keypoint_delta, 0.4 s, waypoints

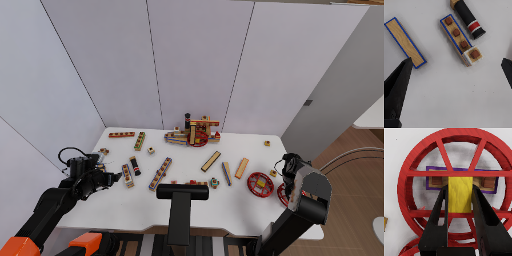R 514 754 301, 46 88 -11, -23 0 -97, 24. L -331 633 334, 3 72 69, 100 1 -5, 97. Camera 808, 3 72 70, 100 -4 0

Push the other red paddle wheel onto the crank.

R503508495498498477508499523 L500500500
